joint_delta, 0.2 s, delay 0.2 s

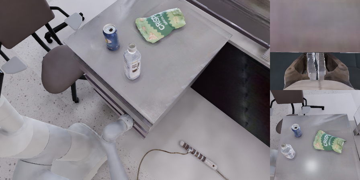R joints -60 74 78 126 -147 58 -86, 430 -173 -381, 84 -2 -55, 3 100 0, 0. Camera 230 -327 676, 27 24 -93, 67 -74 0

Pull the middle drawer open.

R496517499491491497486500
